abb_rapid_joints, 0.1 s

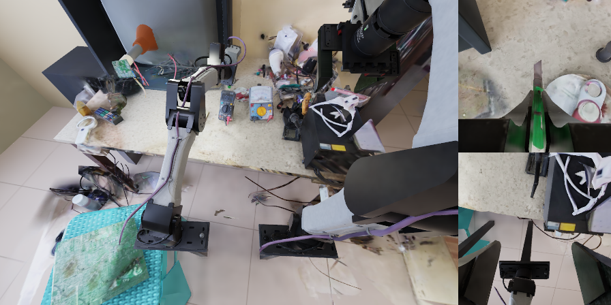R joints -12 85 111 -87 -6 -10, 276 -224 324, 51 1 -86, 0 -100 0, 87. L joints -9 157 138 -10 17 10, 690 21 62, 78 -42 -46, -49 -87 -2, 8. Camera -76 0 568, 56 4 -83, 4 -100 -2
T_ROB_R: MoveAbsJ [-11.9,84.7,111.1,-86.6,-6.3,-10.3], vmax, fine, tool0;
T_ROB_R: g_MoveTo 86.7;
T_ROB_L: MoveAbsJ [-9.5,157.1,138.5,-10.4,17.0,10.5], vmax, fine, tool0;
T_ROB_L: g_MoveTo 8.4;

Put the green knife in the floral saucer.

T_ROB_R: g_MoveTo 86.6;
T_ROB_L: MoveAbsJ [-10.7,161.9,146.3,-14.2,26.8,15.5], vmax, fine, tool0;
T_ROB_L: g_MoveTo 0.0;
